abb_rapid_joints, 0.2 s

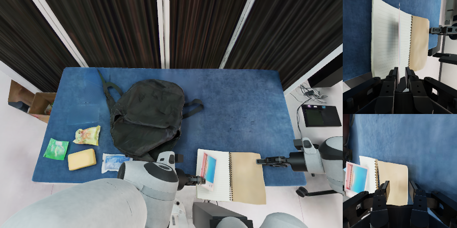R joints 70 -38 -125 -144 2 127 -94, 283 -401 31, 4 76 -64, -4 -64 -76, 35. L joints 11 2 -63 -161 -126 144 26, 201 -118 89, -3 -77 -64, -1 -64 77, 14. Camera 181 -2 840, 37 0 -93, 1 -100 1
T_ROB_R: MoveAbsJ [70.1,-37.7,-125.4,-144.0,1.5,127.4,-94.0], vmax, fine, tool0;
T_ROB_R: g_MoveTo 35.1;
T_ROB_L: MoveAbsJ [11.5,2.1,-62.7,-160.5,-125.9,143.7,26.1], vmax, fine, tool0;
T_ROB_L: g_MoveTo 14.4;

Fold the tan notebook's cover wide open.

T_ROB_R: g_MoveTo 34.9;
T_ROB_L: MoveAbsJ [9.0,8.2,-62.3,-156.9,-124.8,153.0,29.1], vmax, fine, tool0;
T_ROB_L: g_MoveTo 40.0;
